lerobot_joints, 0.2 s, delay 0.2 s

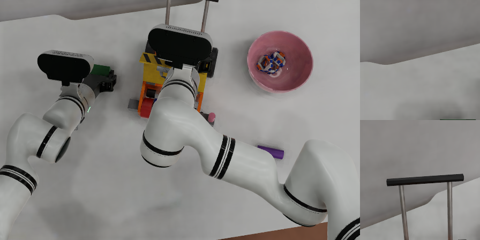R joints 66 129 -112 -62 -9 88 83, 496 -68 179, 66 -24 -71, -35 -94 -1, 44. L joints -42 -110 122 47 -32 -28 -22, 529 136 45, 61 -21 -76, -31 -95 1, 42. Camera 152 9 975, 25 -4 -97, -15 -99 0
{"right_j1.pos": 66.2, "right_j2.pos": 129.1, "right_j3.pos": -112.4, "right_j4.pos": -61.8, "right_j5.pos": -9.2, "right_j6.pos": 88.1, "right_j7.pos": 82.6, "right_grip.pos": 76, "left_j1.pos": -42.0, "left_j2.pos": -109.6, "left_j3.pos": 121.9, "left_j4.pos": 47.1, "left_j5.pos": -31.6, "left_j6.pos": -27.7, "left_j7.pos": -22.2, "left_grip.pos": 71}

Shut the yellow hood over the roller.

{"right_j1.pos": 66.4, "right_j2.pos": 127.8, "right_j3.pos": -119.9, "right_j4.pos": -65.1, "right_j5.pos": -4.7, "right_j6.pos": 91.7, "right_j7.pos": 88.3, "right_grip.pos": 77, "left_j1.pos": -42.0, "left_j2.pos": -109.5, "left_j3.pos": 122.4, "left_j4.pos": 47.1, "left_j5.pos": -31.6, "left_j6.pos": -27.4, "left_j7.pos": -22.9, "left_grip.pos": 0}
